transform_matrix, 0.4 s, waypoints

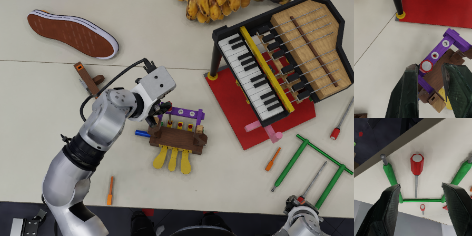R 147 -263 54, 36 -29 -89, 64 77 1, 45. L 366 60 199, 35 -55 -76, -85 -53 0, 23. Camera 87 38 933, 31 0 -95, -2 -100 0
right matrix: -0.683 0.637 0.359 0.147 0.568 0.771 -0.289 -0.263 -0.460 0.006 -0.888 0.054; gripper: 0.045
left matrix: 0.396 -0.850 0.347 0.366 -0.645 -0.527 -0.554 0.060 0.653 -0.005 -0.757 0.199; gripper: 0.023

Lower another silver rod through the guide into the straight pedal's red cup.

right matrix: -0.683 0.639 0.355 0.155 0.569 0.769 -0.290 -0.275 -0.458 0.004 -0.889 0.013
left matrix: 0.396 -0.850 0.347 0.366 -0.645 -0.526 -0.554 0.060 0.653 -0.004 -0.757 0.199
